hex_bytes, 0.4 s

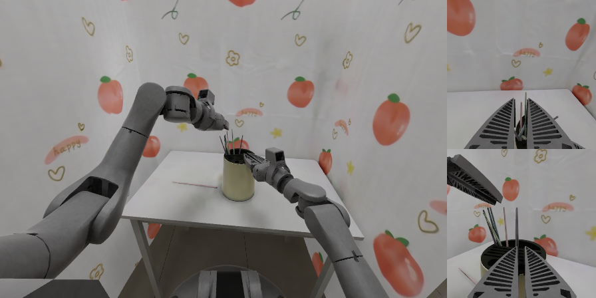R 105 385 679, -40 10 91, 91 0 40, 10. L 3 275 735, 36 49 79, 93 -17 -32, 22. Base. Camera 594, 0 46 89, 100 0 0

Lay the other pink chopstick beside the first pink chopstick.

7FA806804800800800EC879282789D7EB7D0830DB0800800800
